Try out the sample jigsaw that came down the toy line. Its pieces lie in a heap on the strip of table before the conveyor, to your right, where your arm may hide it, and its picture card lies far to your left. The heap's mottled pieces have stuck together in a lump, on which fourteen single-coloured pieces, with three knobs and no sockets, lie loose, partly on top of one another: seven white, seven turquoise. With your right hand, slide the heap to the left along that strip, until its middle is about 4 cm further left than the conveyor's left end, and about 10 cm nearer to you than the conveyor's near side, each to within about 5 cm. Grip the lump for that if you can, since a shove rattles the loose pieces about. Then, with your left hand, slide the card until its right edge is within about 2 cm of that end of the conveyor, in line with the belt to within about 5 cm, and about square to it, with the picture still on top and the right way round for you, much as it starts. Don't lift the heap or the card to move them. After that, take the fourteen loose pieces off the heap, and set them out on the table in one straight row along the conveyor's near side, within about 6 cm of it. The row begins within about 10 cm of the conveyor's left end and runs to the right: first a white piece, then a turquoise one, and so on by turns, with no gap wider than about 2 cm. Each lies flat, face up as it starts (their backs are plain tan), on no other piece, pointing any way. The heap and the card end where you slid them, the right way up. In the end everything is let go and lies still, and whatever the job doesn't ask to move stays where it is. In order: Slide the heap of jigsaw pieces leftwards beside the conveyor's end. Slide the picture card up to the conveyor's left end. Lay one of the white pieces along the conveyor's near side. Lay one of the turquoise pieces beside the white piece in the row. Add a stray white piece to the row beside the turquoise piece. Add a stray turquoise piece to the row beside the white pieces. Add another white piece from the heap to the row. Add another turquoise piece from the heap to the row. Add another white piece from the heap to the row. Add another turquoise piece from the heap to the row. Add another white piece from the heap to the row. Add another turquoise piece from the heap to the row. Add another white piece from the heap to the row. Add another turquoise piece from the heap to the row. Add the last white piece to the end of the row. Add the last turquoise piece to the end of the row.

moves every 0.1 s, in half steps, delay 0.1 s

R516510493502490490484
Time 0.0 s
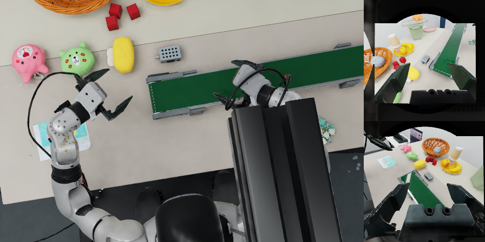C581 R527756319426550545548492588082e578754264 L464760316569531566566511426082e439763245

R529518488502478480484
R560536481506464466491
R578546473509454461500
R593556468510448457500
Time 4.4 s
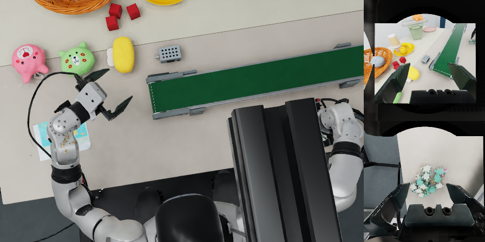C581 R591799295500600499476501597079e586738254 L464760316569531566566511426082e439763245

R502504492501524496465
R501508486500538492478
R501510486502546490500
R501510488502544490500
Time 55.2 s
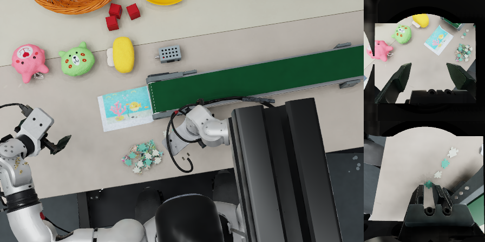C581 R510802292500600499436501577016e554746282 L426770292541576551578500437076e429736227

R501526513
R500520510
R499512506
R499508504
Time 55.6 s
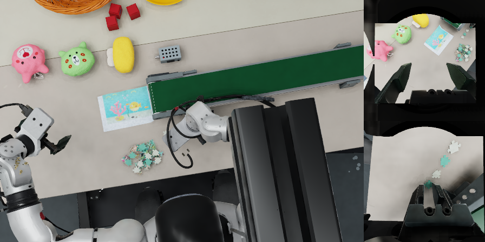C581 R510805294500600498436502577016e553748282 L426770292541576551578500437076e429736227

R502506502
R500504502
R500504502502500500514
R500504502502500500513
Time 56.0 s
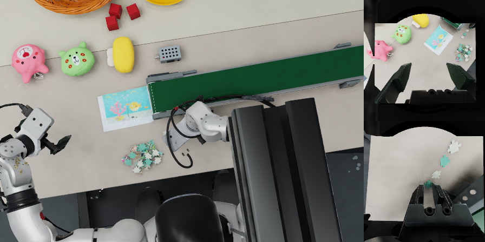C581 R510805294500600498436501576018e553748282 L426770292541576551578500437076e429736227

R500502500500500500507
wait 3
R498490498500500498500
R495478497500502498500
R470468481504508493500
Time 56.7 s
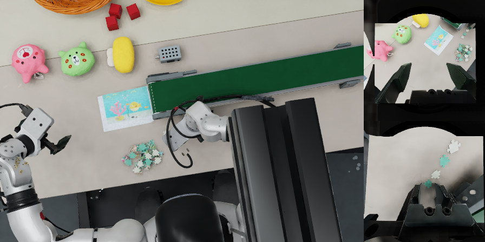C581 R510805295501600499436501577028e551748282 L426770292541576551578500437076e429736227

R447464461502514490500
R417476440503520486500
R411490433504526484500
R400500426504528482500
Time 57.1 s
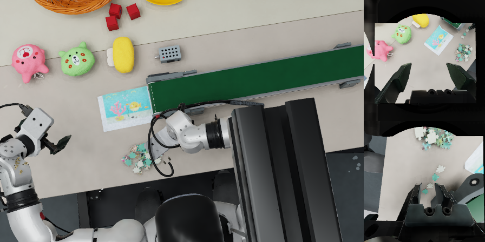C581 R497800287506600502439502579028e538747283 L426770292541576551578500437076e429736227

R406500436504532482500
R414500444504530482500
R426500455506530483500
R451506472506526485500
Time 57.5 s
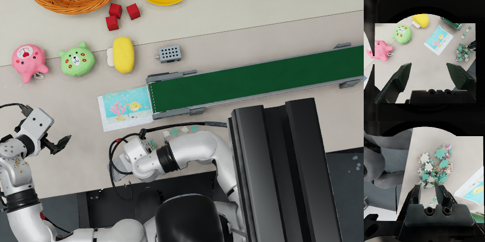C581 R478800273515599503449505586028e513747273 L426770292541576551578500437076e429736227

R470514487503522488500
R491512502502516492500e475492468
R499504506501508496500e489490487
R505502505
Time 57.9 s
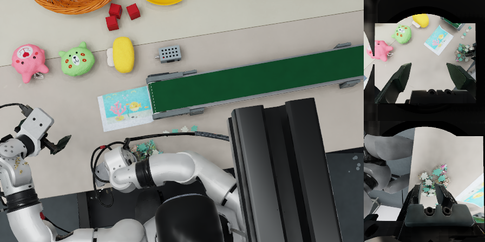C581 R472801269521598503458506591028e503747263 L426770292541576551578500437076e429736227

R504504501
R503502503
R505502503
R503502503
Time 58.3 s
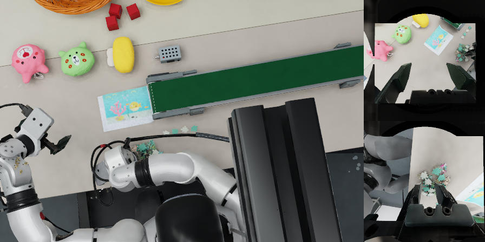C581 R473801269521598502459507591028e503746263 L426770292541576551578500437076e429736227

hold
hold
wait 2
R502510500
R504520501500502498500
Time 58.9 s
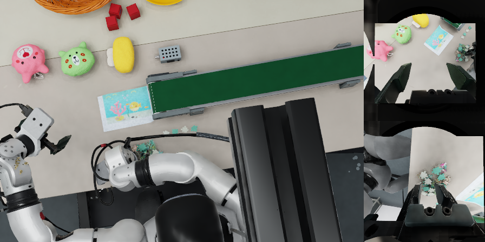C581 R473802269522598502459507591028e503746263 L426770292541576551578500437076e429736227

R502518502
R500512502
R499506504
hold
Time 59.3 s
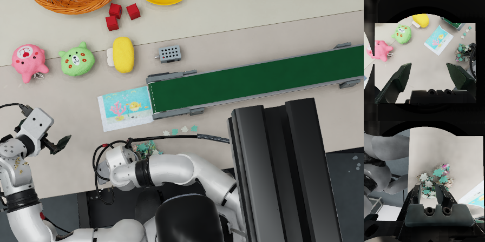C581 R474804269523597501461508592028e503748262 L426770292541576551578500437076e429736227

hold
hold
R500500502502498500495
R500500502502498500495
R500498500500500500494
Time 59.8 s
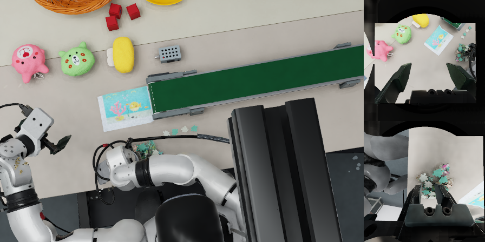C581 R474805270522597502461507592025e503748262 L426770292541576551578500437076e429736227

R500498502500500500494
R500498502500500500494
R500500502500500500494
R500500500500500500494
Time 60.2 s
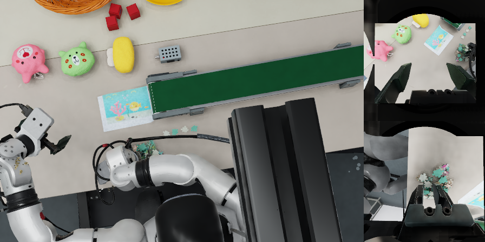C581 R473805270522597502460507591018e503748262 L426770292541576551578500437076e429736227

R500498500500500500494
R500494500500500500495
R500488500500500500507
R500492498
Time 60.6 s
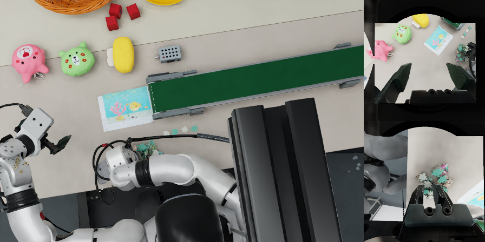C581 R473804270522597503460507591017e503748262 L426770292541576551578500437076e429736227

R501496496
hold
hold
hold
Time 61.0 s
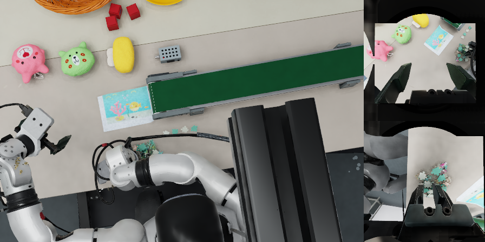C581 R473803270522597503460506591017e503747263 L426770292541576551578500437076e429736227

hold
R502488498
R506478501500500502500
R526482514499500506500
R546490523496500509500
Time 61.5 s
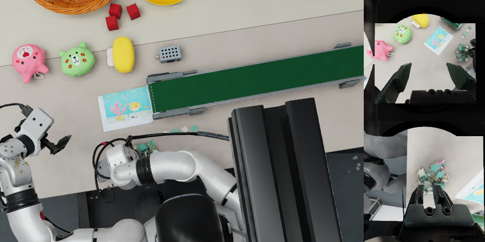C581 R474801271522598503460506592017e506746266 L426770292541576551578500437076e429736227

R574498535495498513500
R587498540497494514500
R595498544497492514500
R590496547498490516500
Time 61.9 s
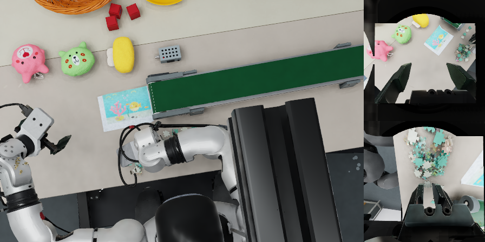C581 R490801281516599500464506593017e522746279 L426770292541576551578500437076e429736227

R587498549498490516500
R583498550498488518500
R570506545498488518500e603482499
R557514540498488518500e587488489
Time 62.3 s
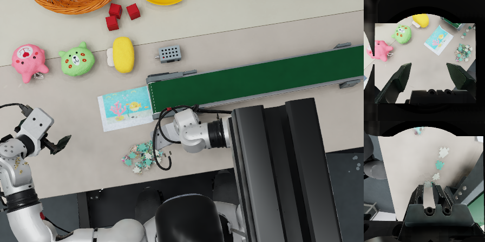C581 R509801292509600500463503593017e544746284 L426770292541576551578500437076e429736227

R533522518496490516500
R518526512497494514500
R504518509500496508500
R498512510
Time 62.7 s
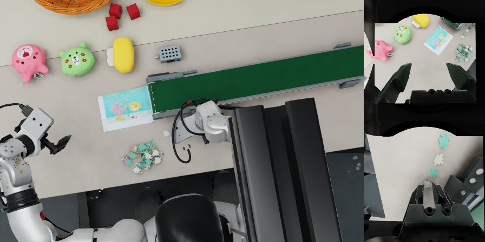C581 R517805295502600498460503591017e555745282 L426770292541576551578500437076e429736227

R496504507
R497502505
R495500503
R495500503
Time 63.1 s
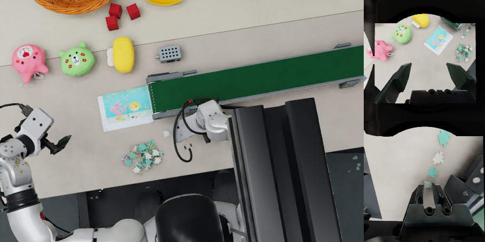C581 R517806296501600498459502591017e556746282 L426770292541576551578500437076e429736227

R495500503
R495500503
R495498503502500502514
R496498501500500502512
R496498501500500502506
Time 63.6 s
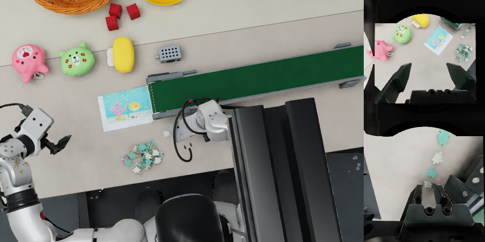C581 R517806296501600499459502591025e556746282 L426770292541576551578500437076e429736227

hold
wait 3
R498488498500496500500
R495478497500492500500
R472468479502476500500
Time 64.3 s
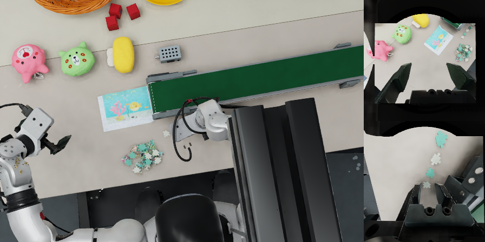C581 R516805297500600499458501591029e555746282 L426770292541576551578500437076e429736227

R449466464502462500500
R419478441504454501500
R403492429504454501500
R396500423504454501500
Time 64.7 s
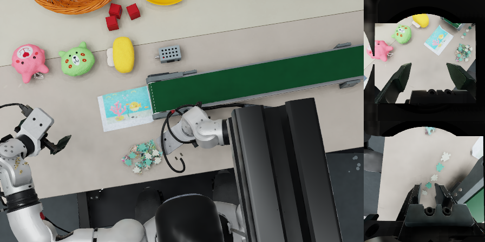C581 R504800289498600500438499579029e548743283 L426770292541576551578500437076e429736227

R399500430504456499500
R409500440506456499500
R421500451506458499500
R445502469504466501500
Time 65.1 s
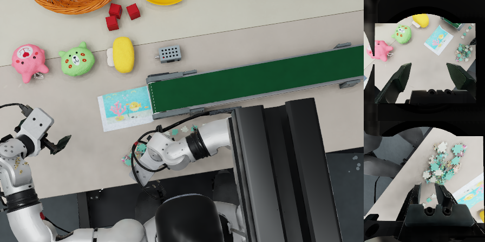C581 R485800274497600501417497556029e530744283 L426770292541576551578500437076e429736227

R463504481504472501500
R485504494504486501500
R494502499502492498500
hold
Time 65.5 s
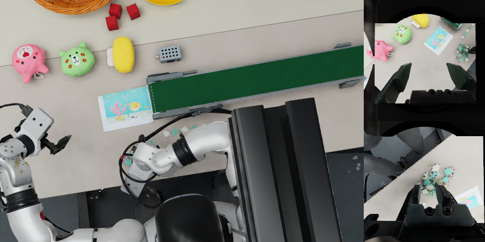C581 R479800270496600502410495543029e523744280 L426770292541576551578500437076e429736227

hold
hold
hold
R502508502
R502518502
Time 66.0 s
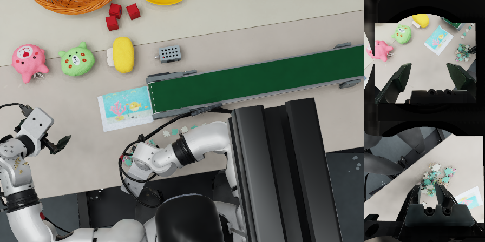C581 R479801270496600502410496543029e523744280 L426770292541576551578500437076e429736227

R500518500
R500514500
R500506500
R500504500
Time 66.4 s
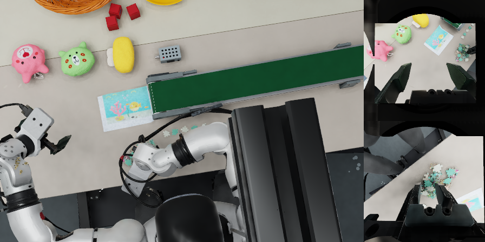C581 R479803270497600502409496542029e523745280 L426770292541576551578500437076e429736227

hold
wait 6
R500500500500500502495
R500500500500500502495
R502500500500500502494
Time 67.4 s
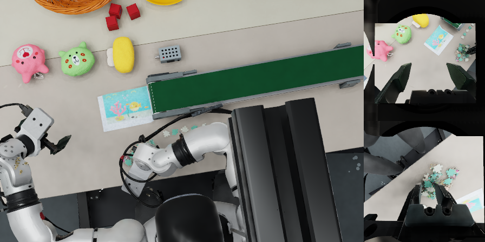C581 R479803270497600502410496543026e523746280 L426770292541576551578500437076e429736227

R502498500500500500494
R500500500500500500494
R500500500500500500494
R500500500500500500494
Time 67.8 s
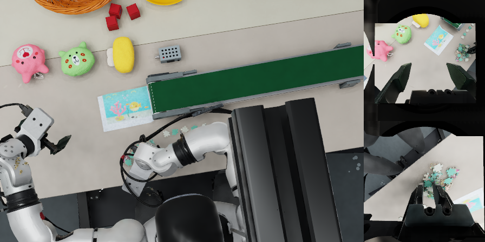C581 R479803270496600502410496543018e523746280 L426770292541576551578500437076e429736227

R500500500500500500494
R500494500500500500495
R500490500
R500490500
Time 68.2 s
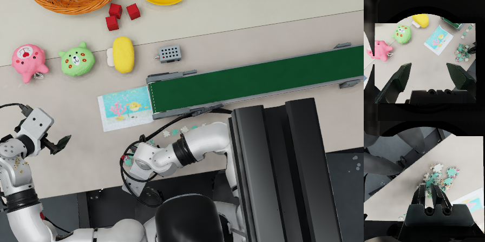C581 R479803270496600502410496542011e523746280 L426770292541576551578500437076e429736227

R500494500
hold
hold
hold
R502490500500500500518
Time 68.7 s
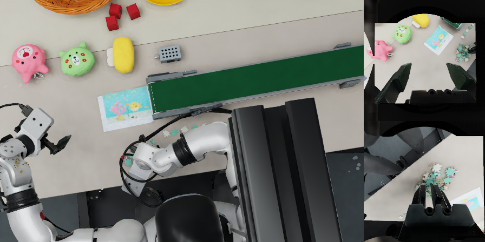C581 R479802270496600502409495542010e523745280 L426770292541576551578500437076e429736227

R502484500500500500518
R502488498500500500510
R501494496
hold
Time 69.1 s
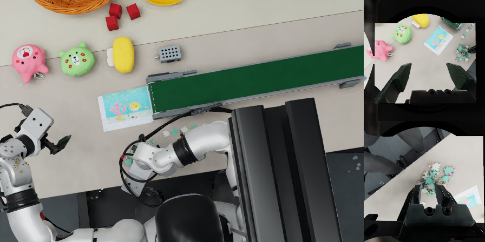C581 R479800271495600503409495542028e523744280 L426770292541576551578500437076e429736227

hold
hold
hold
R496504499492498488500
R492508500486494478500
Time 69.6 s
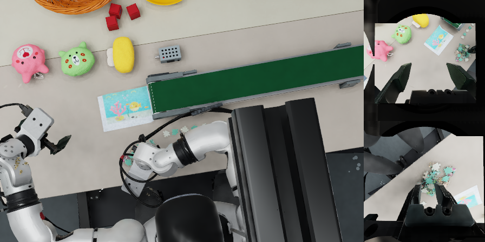C581 R479800270497600502409496542028e523744280 L426770292541576551578500437076e429736227

R491512504490496481500
R499516506496500491500
R503516503
R504514501
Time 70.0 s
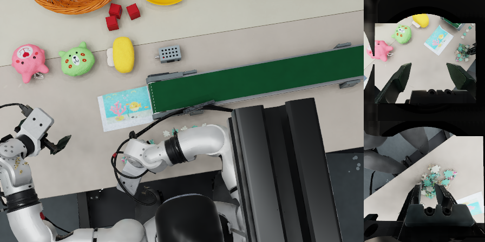C581 R477802270505600497409506540028e519744278 L426770292541576551578500437076e429736227

R502510500
R500506500
R500506500
R500504500
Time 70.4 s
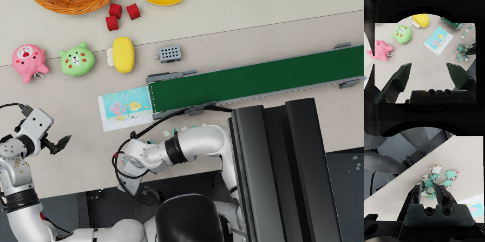C581 R478803270505600497409506540028e519745278 L426770292541576551578500437076e429736227

hold
hold
R500502502500500500495
R500502502500500500495
R500500500500500500494
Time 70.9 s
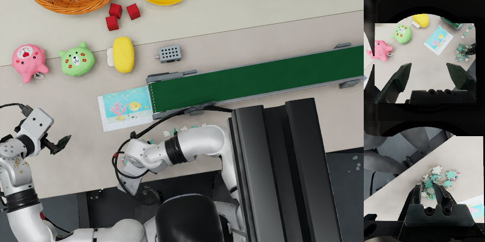C581 R478803270505600497409506540025e519745278 L426770292541576551578500437076e429736227

R500500500500500500494
R500500500500500500494
R500500502500500500494
R500500500500500500494
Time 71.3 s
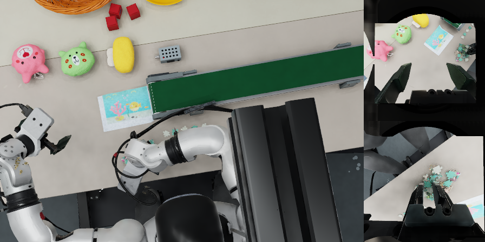C581 R478803270505600497409506540016e519745278 L426770292541576551578500437076e429736227

R500500500500500500494
R500494500500500500495
R500490498
R502490498
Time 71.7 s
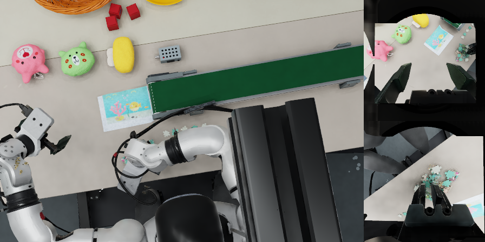C581 R478803270505600497409506540010e519745278 L426770292541576551578500437076e429736227

R500492500
R500494500
R500496502
hold
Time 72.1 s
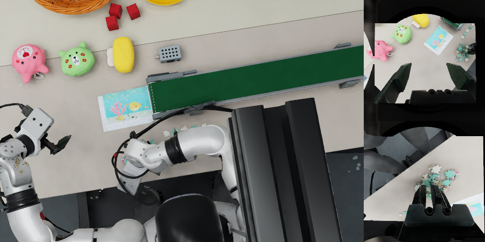C581 R478802270505600497409506540009e519744278 L426770292541576551578500437076e429736227

hold
R500490500500500500519
R500484500498500500519
R500488500498500500511
R500494498
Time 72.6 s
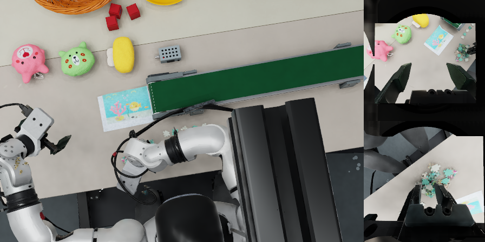C581 R477801271505600497409506540027e520744279 L426770292541576551578500437076e429736227

hold
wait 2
R506504499491504512500
R511508498484508523500
R508514494485504519500
